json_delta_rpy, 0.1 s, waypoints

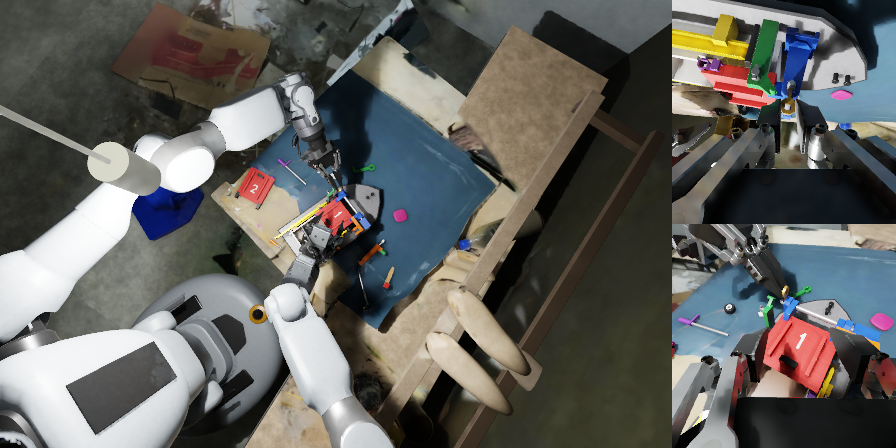R 542 82 122, 72 41 -55, 50 -87 0, 60. L 615 149 94, -7 -76 -65, 99 4 -15, 15. Camera 463 -40 1087, 8 11 -99, 81 -59 0

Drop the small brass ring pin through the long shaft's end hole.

{"right": {"position": {"x": 0.2, "y": -0.3, "z": 0.3}, "rotation": {"roll": 0.2, "pitch": -0.1, "yaw": 0.1}}, "left": {"position": {"x": 1.2, "y": 1.7, "z": -1.2}, "rotation": {"roll": 0.4, "pitch": -0.4, "yaw": 0.9}, "grip": 0.00}}
